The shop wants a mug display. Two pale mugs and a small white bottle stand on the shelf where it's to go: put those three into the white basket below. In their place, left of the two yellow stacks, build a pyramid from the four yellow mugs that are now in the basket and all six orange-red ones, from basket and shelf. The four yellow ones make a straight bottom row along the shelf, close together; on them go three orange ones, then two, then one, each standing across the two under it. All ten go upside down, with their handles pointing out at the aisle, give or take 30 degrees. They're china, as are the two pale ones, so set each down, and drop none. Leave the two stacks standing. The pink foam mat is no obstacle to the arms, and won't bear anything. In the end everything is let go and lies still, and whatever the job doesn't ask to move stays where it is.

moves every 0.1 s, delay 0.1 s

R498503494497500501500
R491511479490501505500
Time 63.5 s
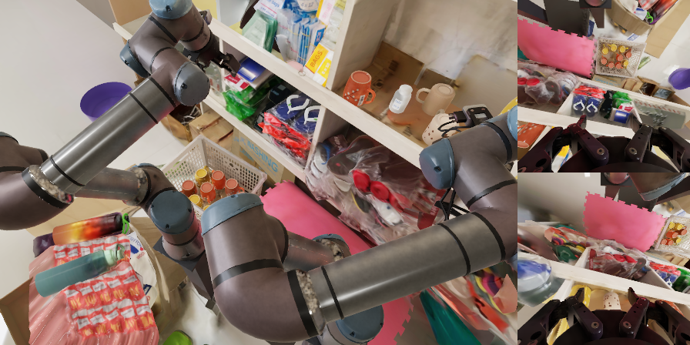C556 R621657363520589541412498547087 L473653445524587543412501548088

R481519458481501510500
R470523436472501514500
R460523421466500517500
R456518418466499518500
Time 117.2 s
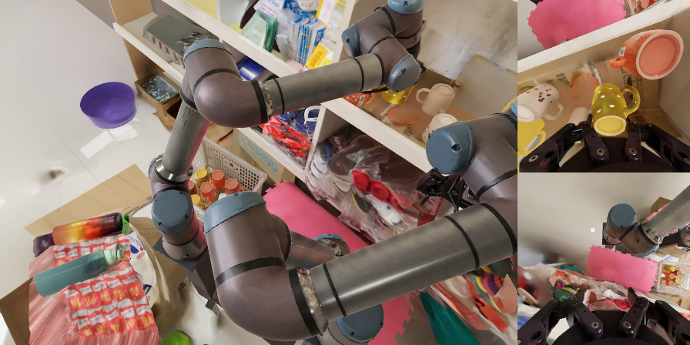C556 R606665335500600500412500547087 L615665453539590521453499588062

L500500505500495500490
L500500505500495500490
L500500505500495500490
L500500504500495500490
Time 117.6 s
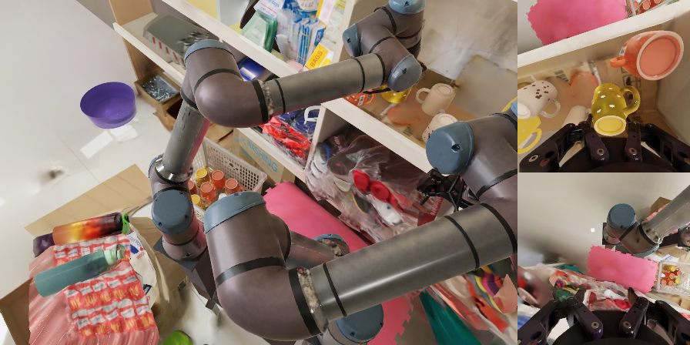C556 R606665335500600500412500547087 L615665454538589523449499586062

L500501504500495500490
L500501504500495500490
L500501504500495500490
L500500505501495500490
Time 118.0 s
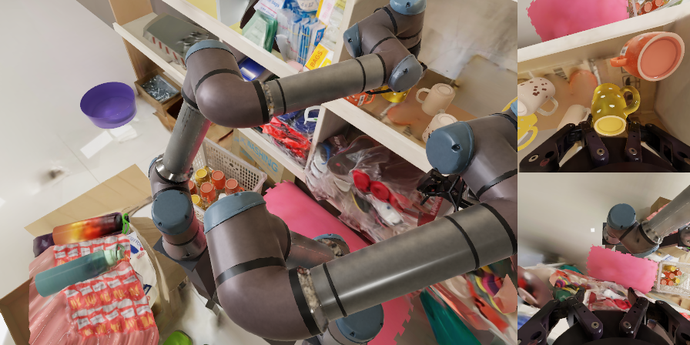C556 R606665335500600500412500547087 L615665455537589525445499584062

L500500504500496500490
L500500503
hold
hold
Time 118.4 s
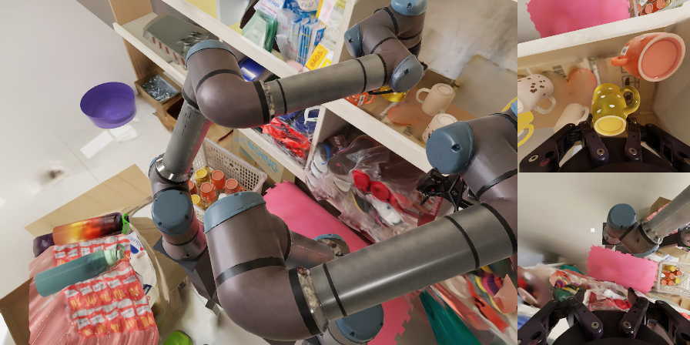C556 R606665335500600500412500547087 L615665456536589526443499582062

hold
hold
L499500507500493500490
L498501512500485500490
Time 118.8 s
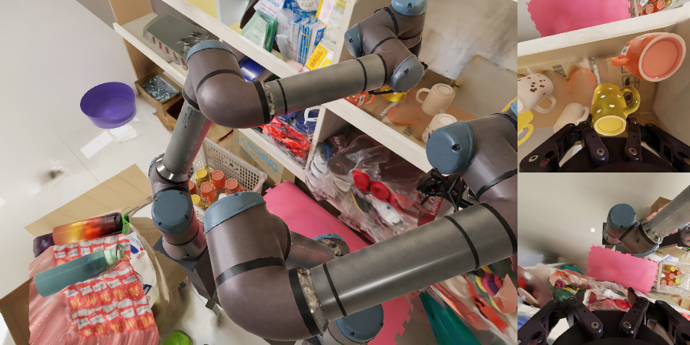C556 R606665335500600500412500547087 L615665456536589527442499581062

L497501517500478499490
L497502520500474499490
L497502521500472499490
L496502522500471498490
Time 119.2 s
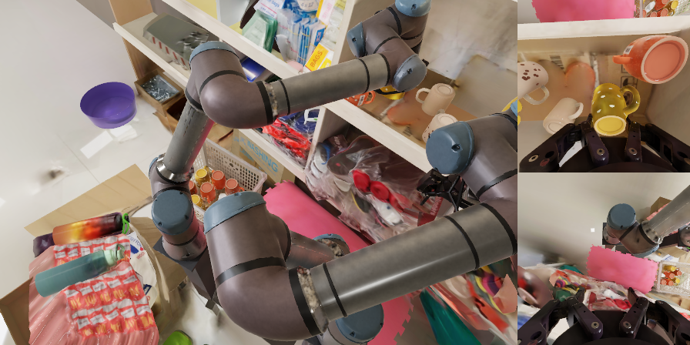C556 R606665335500600500412500547087 L614665460532589532430500571062

L495502522500470499490
L494502521500470499490
L496501516500477499490
L495501514500477499490
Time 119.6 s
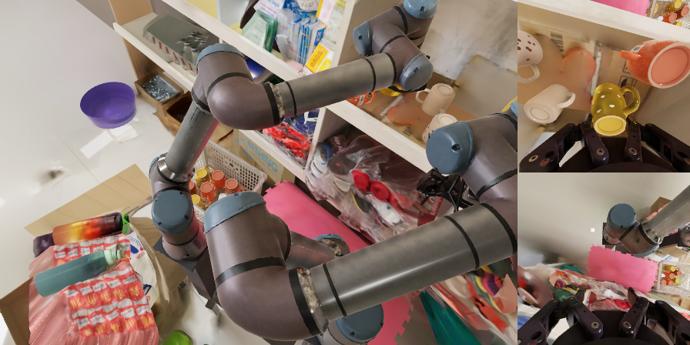C556 R606665335500600500412500547087 L613666465524589539414500552062

L495501513500477499490
L496501511500481500490
L495502511500481500490
L495502510501481500490
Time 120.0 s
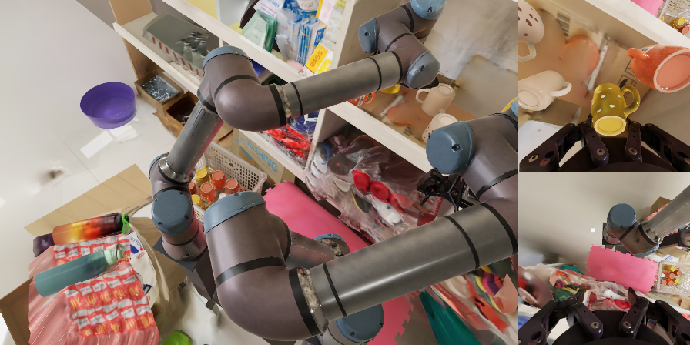C556 R606665335500600500412500547087 L612666468517589542406501535062

L495501509501482500490
L494501509501481500490
L494501508502482500490
L494501508502483500490
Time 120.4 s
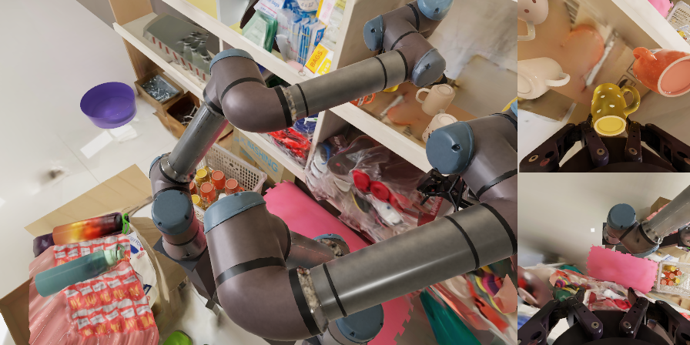C556 R606665335500600500412500547087 L610666471511589545402501522062

L495501506502485500490
L495502505502487500490
L495503505501488500490
L495503504501489500490
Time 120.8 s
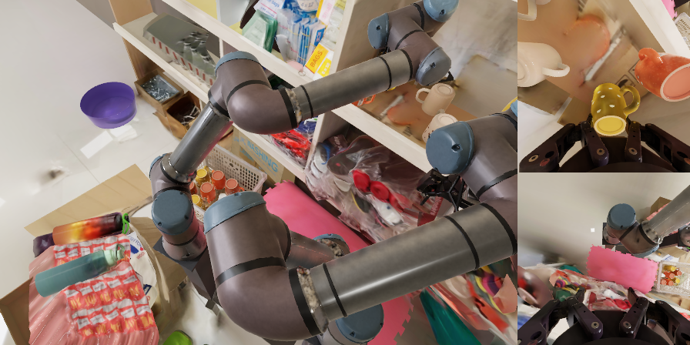C556 R606665335500600500412500547087 L609667473504588547400501507062

L496503504501490500490
L496503503501491500490
L496502503502492500490
L497502502501493500490
